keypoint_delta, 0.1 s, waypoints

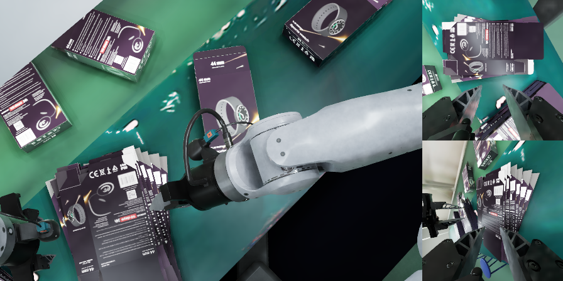R -81 880 117, -71 67 -20, 65 74 18, 26. L -265 885 58, 20 98 5, 27 0 -96, 39. Camera 983, 0 97 25, 100 0 0

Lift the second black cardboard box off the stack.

R499502500503502500497495498 L501500500500499495498499504
